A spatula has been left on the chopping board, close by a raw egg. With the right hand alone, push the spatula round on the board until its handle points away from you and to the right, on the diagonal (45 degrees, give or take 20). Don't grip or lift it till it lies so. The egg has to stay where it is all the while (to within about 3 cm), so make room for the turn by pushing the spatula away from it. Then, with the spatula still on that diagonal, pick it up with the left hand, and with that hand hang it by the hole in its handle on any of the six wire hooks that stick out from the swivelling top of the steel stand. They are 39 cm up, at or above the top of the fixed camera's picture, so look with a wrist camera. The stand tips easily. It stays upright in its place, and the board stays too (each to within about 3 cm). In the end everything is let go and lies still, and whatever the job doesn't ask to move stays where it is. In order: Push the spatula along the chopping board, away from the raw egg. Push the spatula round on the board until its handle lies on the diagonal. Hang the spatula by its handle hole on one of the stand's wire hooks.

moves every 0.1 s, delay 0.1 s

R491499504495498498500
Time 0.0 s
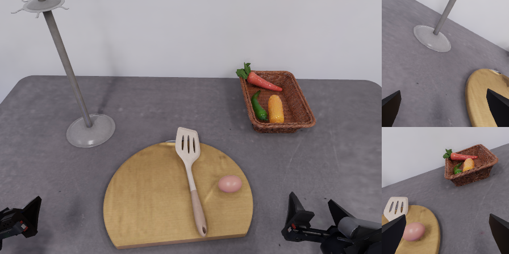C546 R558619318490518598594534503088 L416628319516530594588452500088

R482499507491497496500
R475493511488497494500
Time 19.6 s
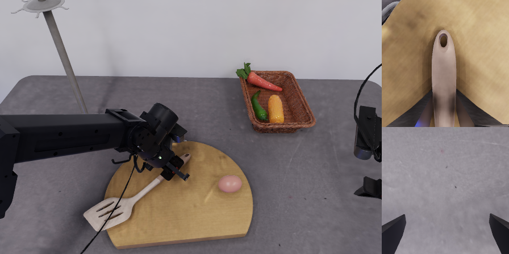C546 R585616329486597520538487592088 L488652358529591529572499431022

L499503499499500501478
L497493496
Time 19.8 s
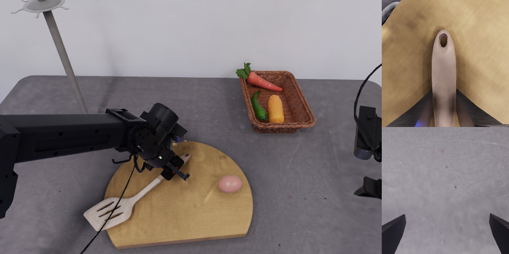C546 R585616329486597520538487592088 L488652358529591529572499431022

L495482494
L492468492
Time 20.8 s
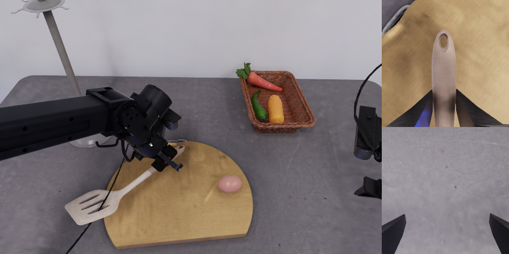C546 R585616329486597520538487592088 L484638354527592527572499430022

L500493503
L500495502
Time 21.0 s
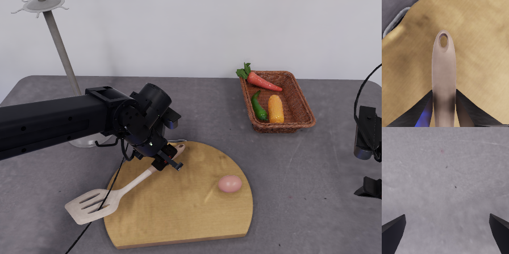C546 R585616329486597520538487592088 L485637354528592527572499430022

hold
hold
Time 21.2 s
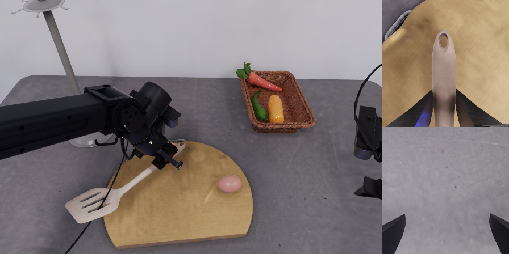C546 R585616329486597520538487592088 L485636354528592528572499430022

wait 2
L494494502505498499490
L489488504510496497490
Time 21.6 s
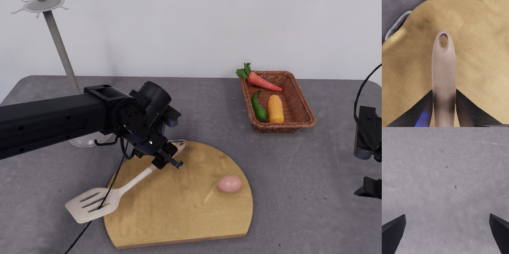C546 R585616329486597520538487592088 L485636354528592529572499430022

L484480509515493495490
L482476512518491494490
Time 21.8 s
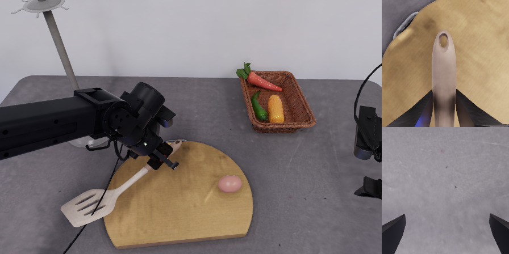C546 R585616329486597520538487592088 L482633354529589535573503432022

L481474512519490494490
L481474512519491494490
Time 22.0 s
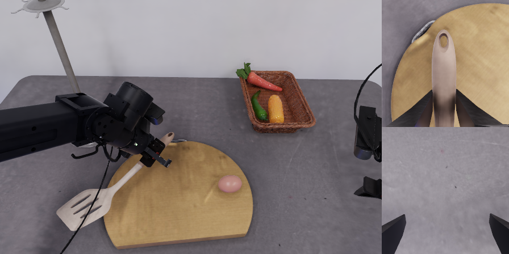C546 R585616329486597520538487592088 L478629356530583546577507437022

L480474512519491493490
L480473512520491493490
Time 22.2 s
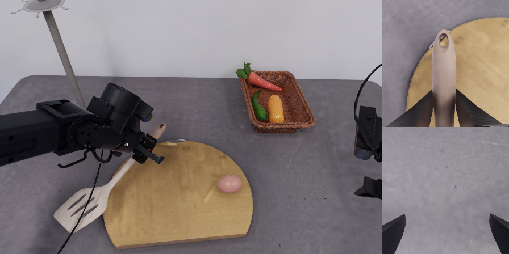C546 R585616329486597520538487592088 L474624357530576557580512442022

L480472512520490493490
L480472512520490493490
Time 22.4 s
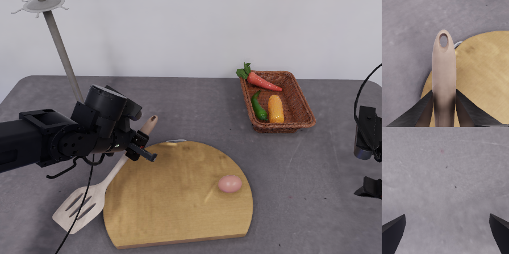C546 R585616329486597520538487592088 L470620358530568567584515448022

L480473512520491493490
L479472512520491493490
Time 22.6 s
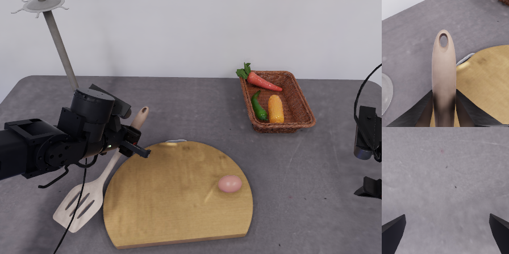C546 R585616329486597520538487592088 L466615360528559576587518454022

L478472511520491493490
L478472510520491493490
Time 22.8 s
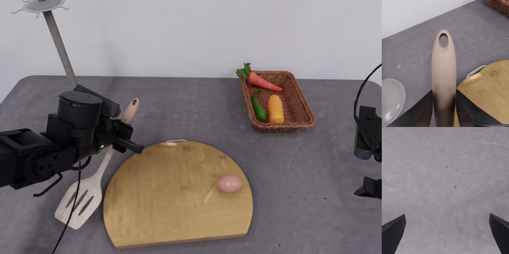C546 R585616329486597520538487592088 L461611362526548584590519461022

L477473509521491493490
L477473509521491493490
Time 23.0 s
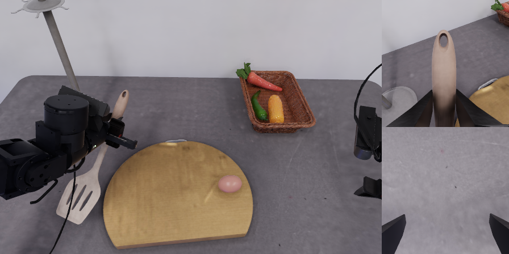C546 R585616329486597520538487592088 L457607363522537590593519469022

L476473508521491494490
L475472507521491494490
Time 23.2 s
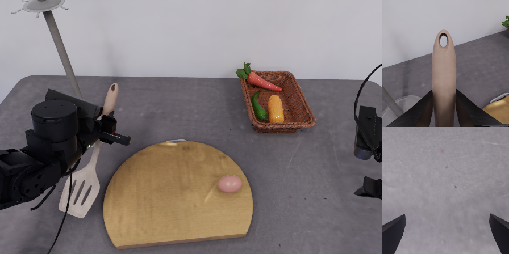C546 R585616329486597520538487592088 L453604365518526595595519476022

L475473507521491493490
L475473506521492493490
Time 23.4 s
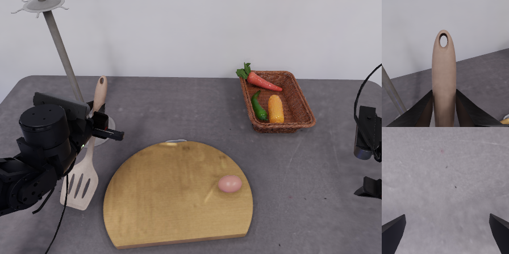C546 R585616329486597520538487592088 L448600366514514598597518484022

L474476505520492493490
L474476504520492494490
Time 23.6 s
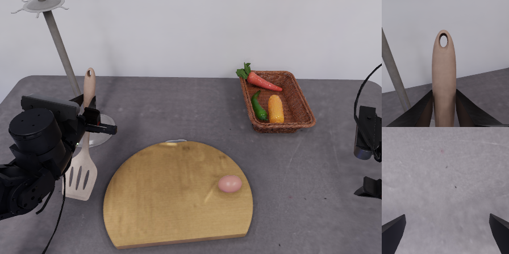C546 R585616329486597520538487592088 L443596367509501600598516491022

L474477504521491494490
L474477503521491494490
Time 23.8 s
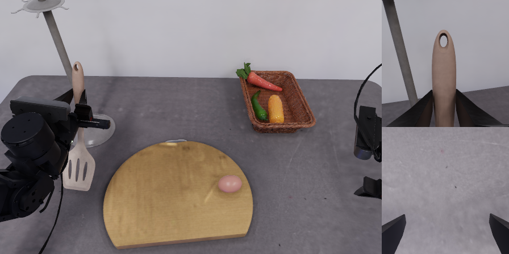C546 R585616329486597520538487592088 L438592369503490599599513498022

L473477502521491493490
L473476502521492493490
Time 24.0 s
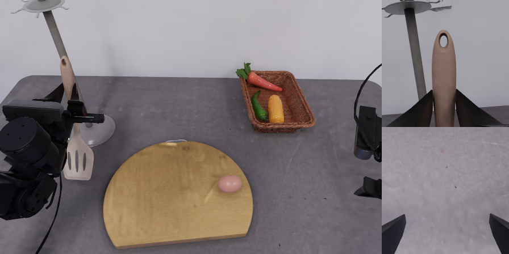C546 R585616329486597520538487592088 L433589370497478597599509505022

L477480501517493495490
L482482500515494496490
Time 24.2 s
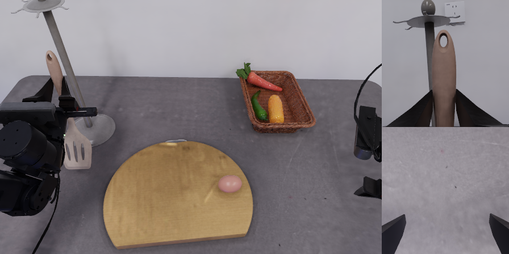C546 R585616329486597520538487592088 L428586371490467594599504512022

L489489502509497497490
L495496504504499499490
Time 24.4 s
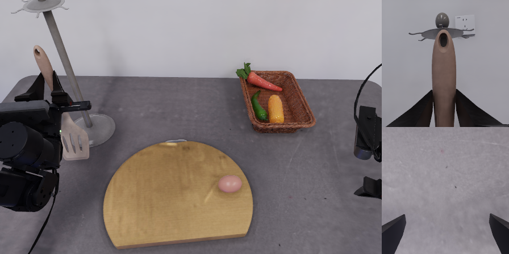C546 R585616329486597520538487592088 L425583371486460591599501516022

L498498505
L499500505
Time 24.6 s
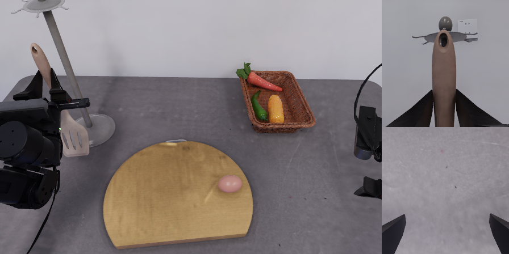C546 R585616329486597520538487592088 L424582372485458590599500517022

L500501505
L501502505
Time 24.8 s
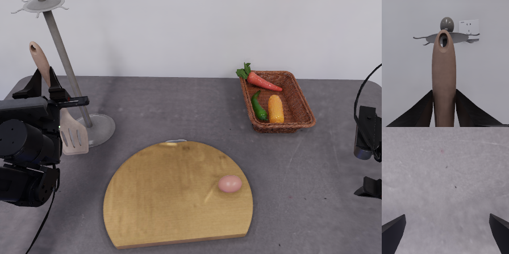C546 R585616329486597520538487592088 L423582373484458589599500517022

L502502504
L502501503
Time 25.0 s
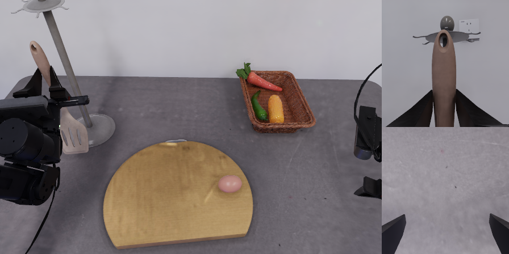C546 R585616329486597520538487592088 L423582373484458589599500517022

L501502503
L501502503
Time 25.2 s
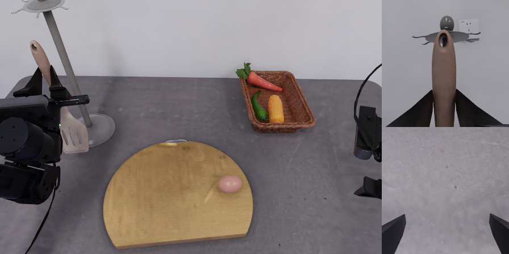C546 R585616329486597520538487592088 L423582374484458589599500517022

L502502503
L502502502
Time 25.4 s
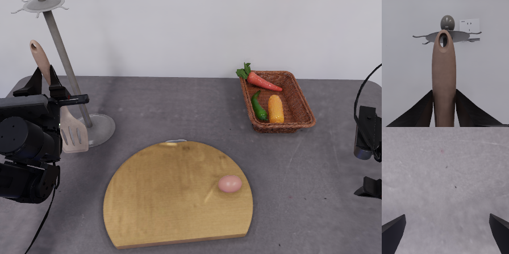C546 R585616329486597520538487592088 L423582374484458589599500517022

L502502501
L502502501
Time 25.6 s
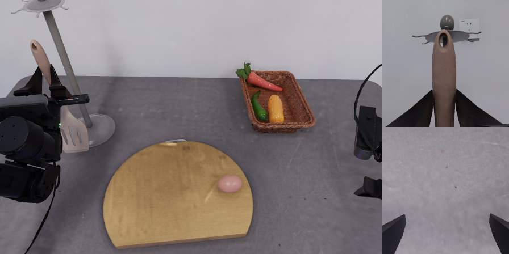C546 R585616329486597520538487592088 L423582374484458589599500517022

L502502500
L502501500
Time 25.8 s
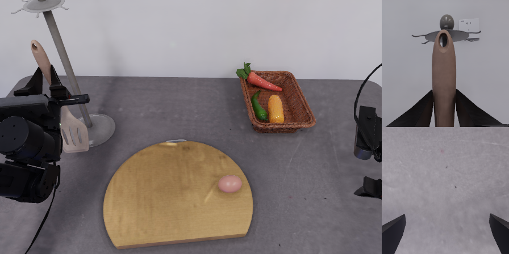C546 R585616329486597520538487592088 L423582375485458589599500517022

hold
hold
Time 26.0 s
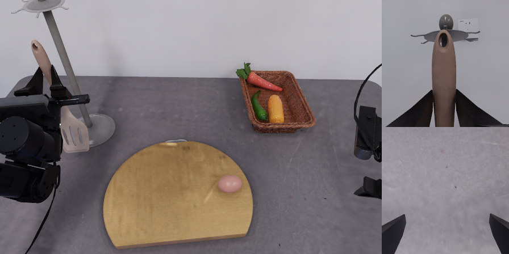C546 R585616329486597520538487592088 L423582375485458589599500516022

hold
L500491505
L499482511
L499475513
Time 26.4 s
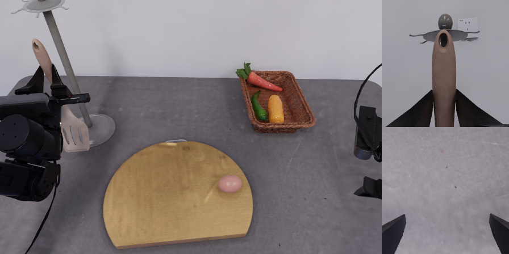C546 R585616329486597520538487592088 L423581376485458590599500516022

L499475513
L499486512
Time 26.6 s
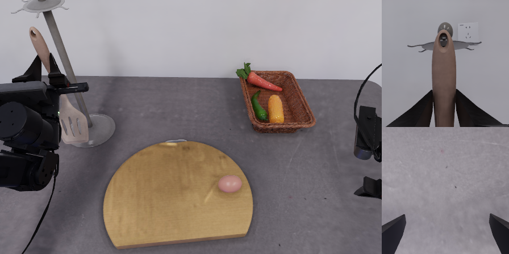C546 R585616329486597520538487592088 L423576378485458589599499516022

L498495511
L498500510
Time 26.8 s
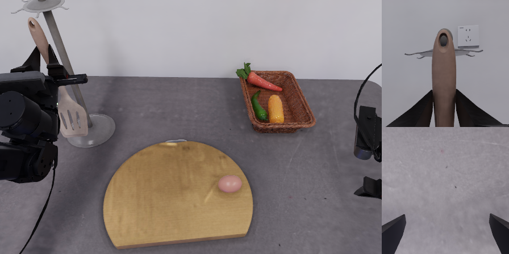C546 R585616329486597520538487592088 L423573380485458589599499516022

L498500510
L498499510
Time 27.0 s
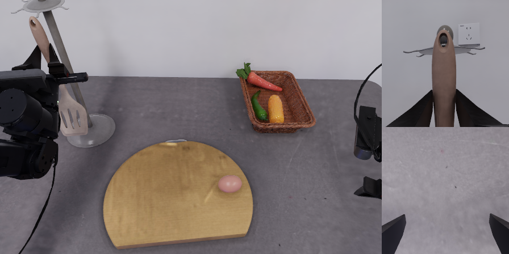C546 R585616329486597520538487592088 L422574382485458590599500516022

L498498510
L499499510
